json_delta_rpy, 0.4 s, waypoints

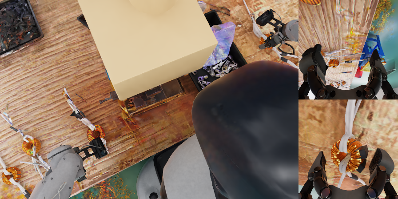R 355 -558 18, 24 7 -97, 25 -97 -1, 99. L 216 397 133, 0 12 -99, -100 -5 -1, 95. Camera 147 136 1174, 17 -8 -98, -44 -90 0

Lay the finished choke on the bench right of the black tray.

{"right": {"position": {"x": -14.6, "y": -3.2, "z": 89.9}, "rotation": {"roll": 1.0, "pitch": -2.9, "yaw": -0.1}, "grip": 0.83}, "left": {"position": {"x": 0.0, "y": -0.3, "z": 0.0}, "grip": 0.80}}
